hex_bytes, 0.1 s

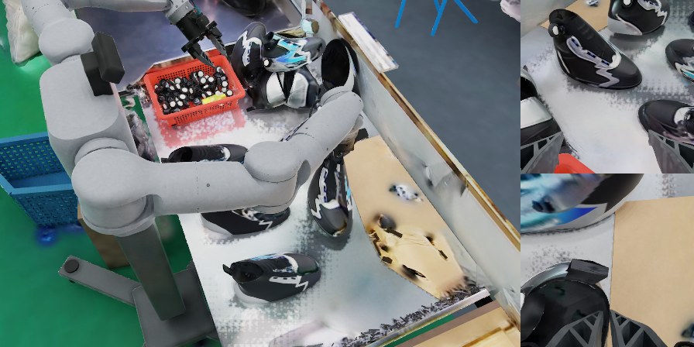R 233 1018 807, 18 95 24, 95 -23 23, 3. L -125 903 1074, 63 67 -40, -54 0 -84, 57. Camera 1146, 0 81 59, 100 0 0

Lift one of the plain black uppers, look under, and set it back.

8008047FA800800800FFF8008008008008008004D6
